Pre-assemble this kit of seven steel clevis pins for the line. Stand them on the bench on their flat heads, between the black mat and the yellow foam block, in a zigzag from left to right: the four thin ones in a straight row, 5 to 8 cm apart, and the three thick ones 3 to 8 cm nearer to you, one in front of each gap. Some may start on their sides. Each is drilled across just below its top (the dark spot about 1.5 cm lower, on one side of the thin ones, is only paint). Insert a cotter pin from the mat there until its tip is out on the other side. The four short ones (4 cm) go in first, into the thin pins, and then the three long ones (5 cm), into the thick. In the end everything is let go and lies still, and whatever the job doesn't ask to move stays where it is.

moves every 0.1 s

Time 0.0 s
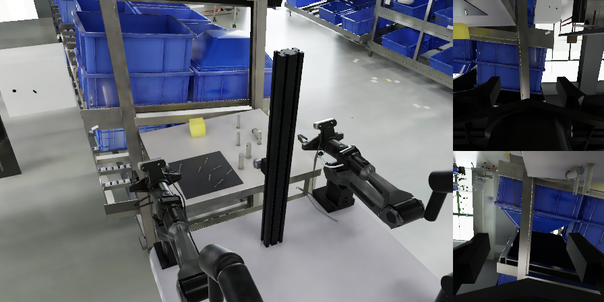C534 R579686554468520593406509466084 L435684499460512591408497460084

R499499501498500498495 L502496503499502500495
R498499502495499495495 L505492505498504499495
R494497505490497489490 L510487512495508498490
R491492507486495485490 L514479518493511498490
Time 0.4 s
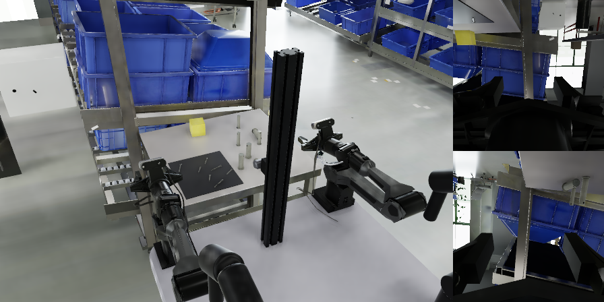C534 R578688555468530590408511463074 L437686501465519592406497465074

R482488513482491482490 L519471526492515498490
R475489518479487479490 L523469532491517498490
R472493519481486480490 L528475536489518498490
R475494518486486487490 L520480525493512499490
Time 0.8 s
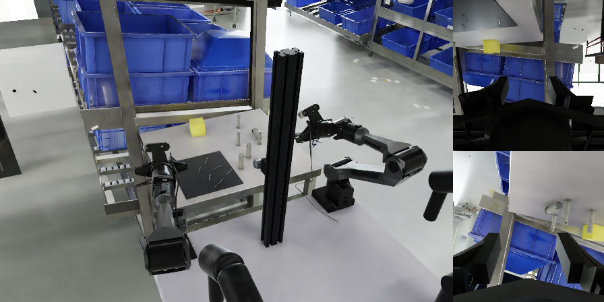C534 R572687558467554577416521450061 L444682509481532593402496481060

R470497520484483489490 L521484526493512499490
R459500527483478491490 L526488531490514499490
R449502532482473493490 L533489537488517499490
R445506536484471497490 L540492539488518500490
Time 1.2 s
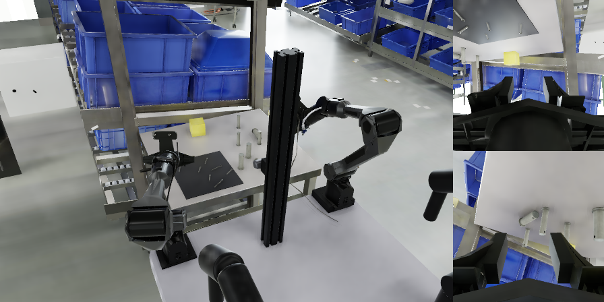C534 R558689568458574553436517425044 L454684518498548588400496500043

R442509536485471501490 L544496539488519500490
R448510531488474504490 L549501538487519500490
R454507524491478507492 L552504537487519501490
R467501513494484508500 L557508533488519501490
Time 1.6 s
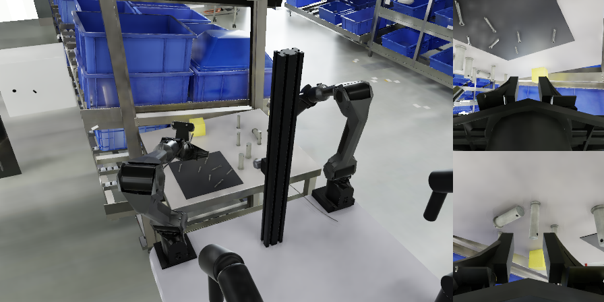C534 R543697581449580531457508410031 L470690529515565575403497522028

R476495505495489508500 L560512530488519502490
R484489497496493507500 L563515525488519502490
R488486493497495506500 L566518522488519502494
R490485490497496506500 L561518516490517502500
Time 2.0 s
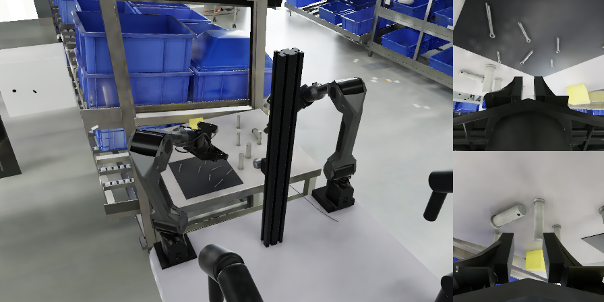C534 R541699584447580528461507408031 L487701535525577559409498541016

R491484490497497506500 L556516511492515502500
R491484490497497506500 L543508507495511501500
R491484490497497506500 L533500505497508500500
R492486491497497505500 L520490504500504498500
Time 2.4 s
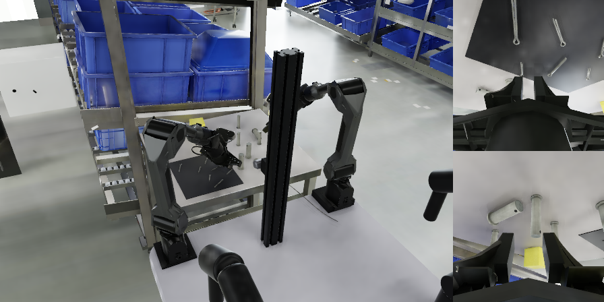C534 R540697584444579527462504408031 L502712537529584546416500554016

R494489492498497504500 L513484503501502497500
R497493494499498502500 L508481503502501497500
R499497497 L507480504503501497500
L507480504503501498500
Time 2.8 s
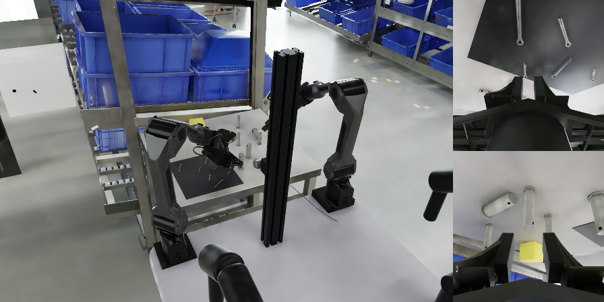C534 R539695582442577525463502407031 L503712537530584545416500555016

L507480504503501498500
L505483503502500498500
L503487501
L501492501
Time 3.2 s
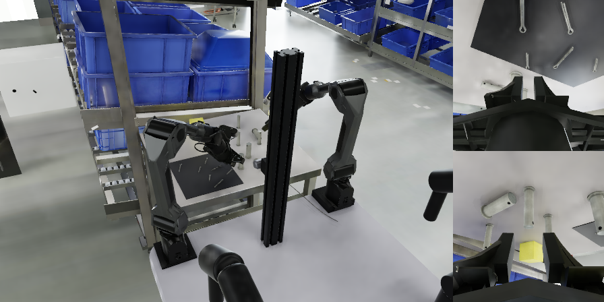C534 R539695582442577525463502407031 L504708538531583546417501555016

L501496500
L500498501
hold
hold
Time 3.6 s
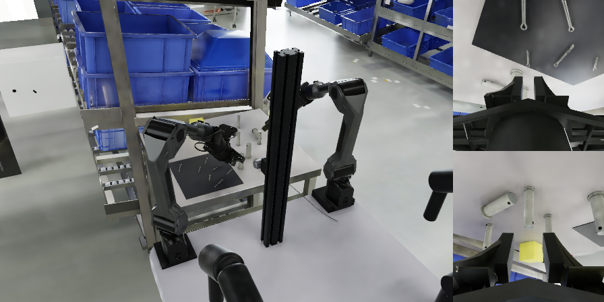C534 R539695582442577525463502407031 L504707538531583546417501555016

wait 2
R498504500 L500502500
R496508501500500501500 L500505500
R492519502 L500511500501501499500
R489530502 L500517501
R490538502 L500523500
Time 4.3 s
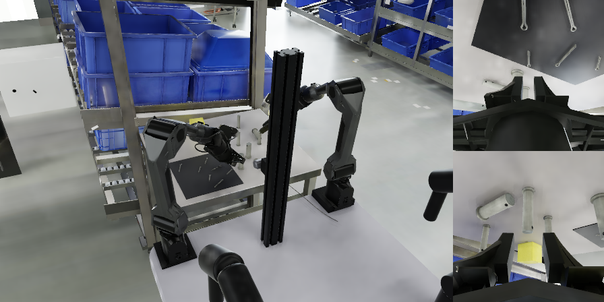C534 R536699583440576525464502407031 L505709538533582547417501556016

R492539501 L498526500
R494533500 L497523500
R495528498498500499500 L496520501
R497520496 L496515501
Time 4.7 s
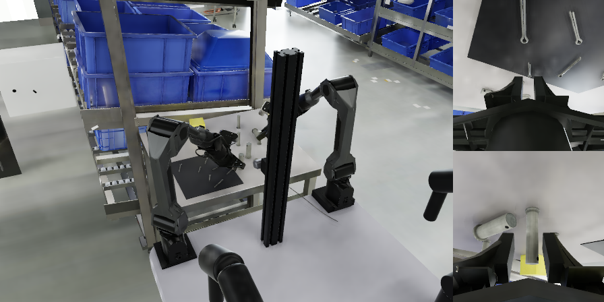C534 R534708585441576526463503407031 L506714538533582547418501557016

R498515495 L496513500
R499511493 L496511499
R499508493498499499500 L496510499
R499507492497498499500 L496509499
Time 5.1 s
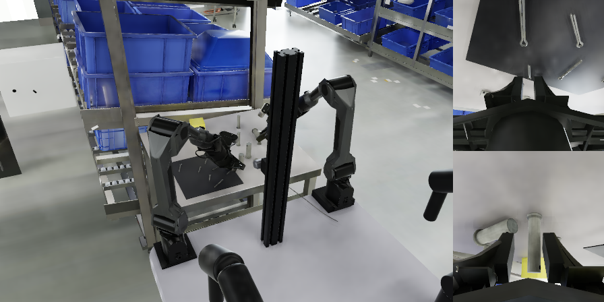C534 R534710586441576527462503408031 L506715538533582547418501557016

R499507492497498499500 L496508499
R499507492497498499500 L496508499
R499506492498498499500 L497507499
R499505492 L498505499
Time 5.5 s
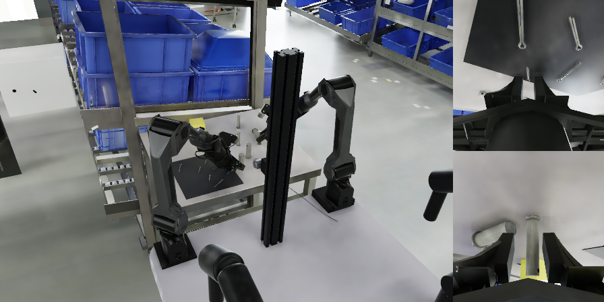C534 R534711585441577526462503407031 L505715538533582547417501556016

R500504494 L498505498
R500502496 L498504498
R500501498 L498504498
R499501498 L498504498
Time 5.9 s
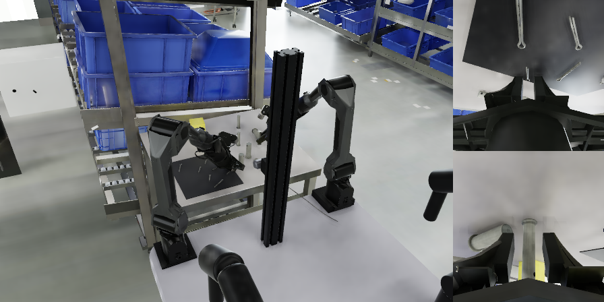C534 R534712584442577525463502407030 L505715539533581548417501556016

L499504498
L499504498
L499504498
L499503498
L499503498
R500500500500500500495 L499503498499500501495
R500499500500500500495 L499503498499500501495
R500499500500500500490 L499503498499500501493
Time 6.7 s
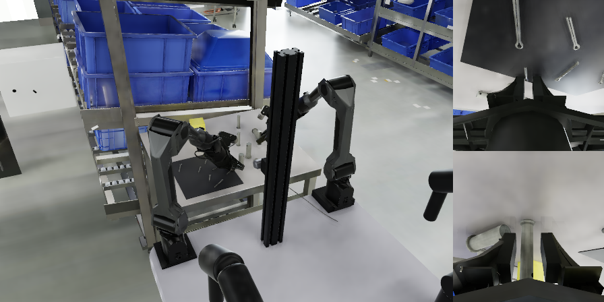C534 R534712584442577525464502407024 L504715539533581548417500556010

R500500500500500500490 L500503497499500501494
R500500500500500500490 L501503496498500501495
R500499500500500500491 L502503496
R500500500500500500493 L502503496
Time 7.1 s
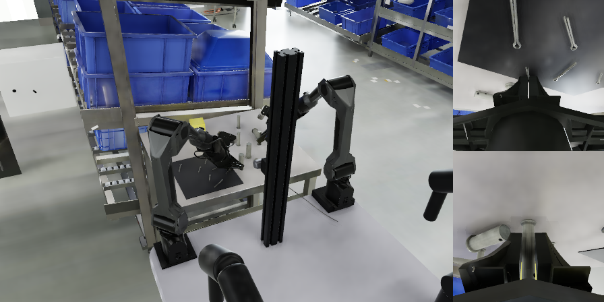C534 R534712584442577524464502407013 L504715539532581549416500555001

R500500500500500500494 L502503496
R500500500500500500495 L502503496
R500500501500500500495 L502503496
R500499500500500500505 L502502496
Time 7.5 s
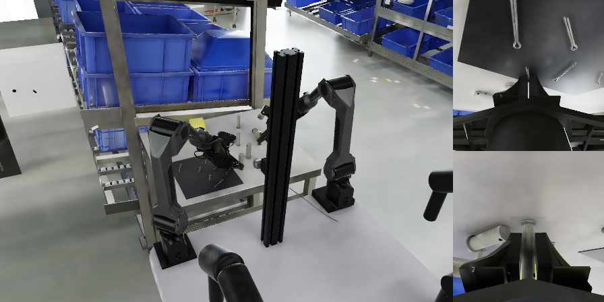C534 R534712584442577524464502407013 L504715539532581549416500555001

R500498500 L502501496
R496494499501501500500 L500495497
R492490499502502500500 L497490498498500500500
R479480495505506501500 L486478502496496498500
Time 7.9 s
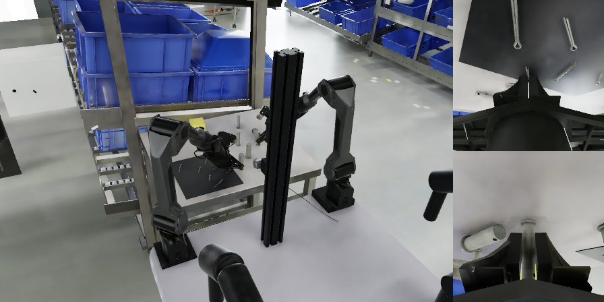C534 R533712582442578523463500407013 L504715539532582548416500555001

R468471493509511503500 L474466507496492497500
R458459485513517508500 L462449511496489493500
R454452477514522512500 L456433517499487489500
R460446468512525518500 L456422513502489485500
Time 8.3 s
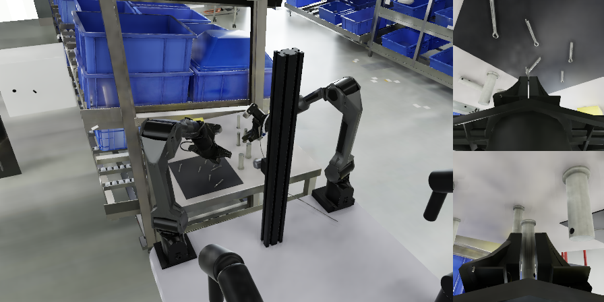C534 R516701572440570538452506413013 L489705540530586542410511541001

R469443464510527521500 L458418507503491484500
R483452464507526522500 L468418503505495483500
R492461466505525521500 L478418501506498482500
R497475476506522519500 L498428510505500479500
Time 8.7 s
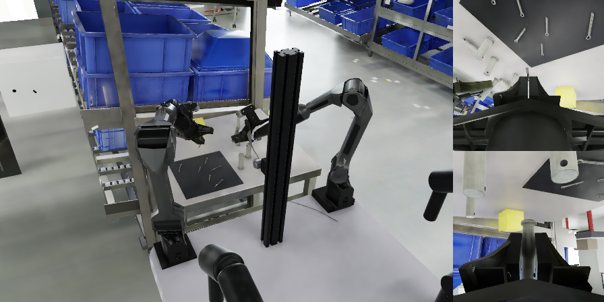C534 R508691556437558552434497425013 L477687542538581545409524533001

R497483485507520517500 L514437518503501477500
R489485495509516521500 L534455532499502475500
R479485500512511523500 L548470542494502473500
R470481498512505526500 L555482540492501474500
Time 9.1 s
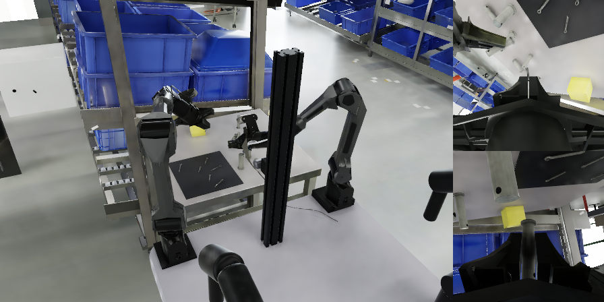C534 R504692548438547563424480439013 L484677554556572541417548530001

R465475494512499529500 L558486534492502476500
R469472492511496527500 L551488519495502481500
R474470492511495524500 L544488508498502484500
R482469497511497518500 L533486499502501488500
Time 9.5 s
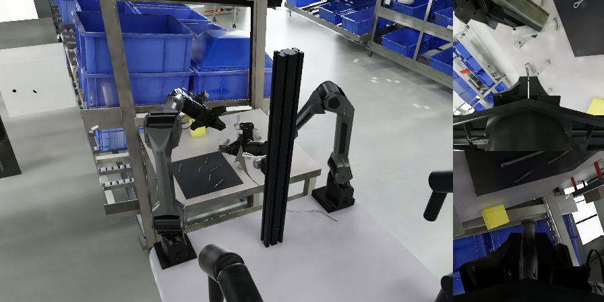C534 R495694543428535560430465437013 L498682560567567533426563523001

R489468502512499514500 L525486494504501491500
R493467505512500511500 L518485492505501494500
R495467507513501510500 L515482492505501495500
R495467507513501510500 L512476495506501494500
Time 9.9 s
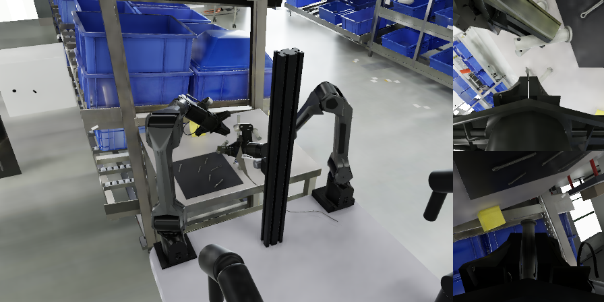C534 R494695543427534559431463437013 L501687559567567532426564522001

R495467507513501510500 L510471497506501494500
R496469507512501509500 L509469497506501494500
R497474507509502508500 L509469497506501494500
R499480507507502507500 L509469497506501494500
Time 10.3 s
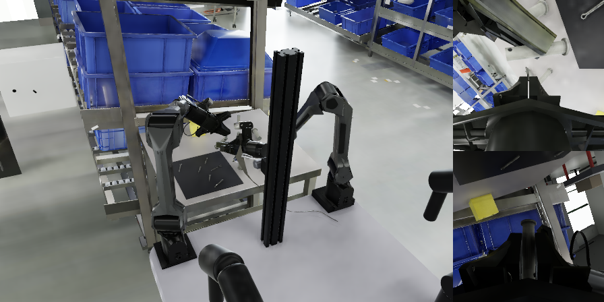C534 R493690543425527560434465434013 L501687559567567532426564521001

R500484506505502505500 L509469497506501494500
R500489504503502504500 L508474497505502495500
R500494503 L506484498503502497500
R501497502 L503491500
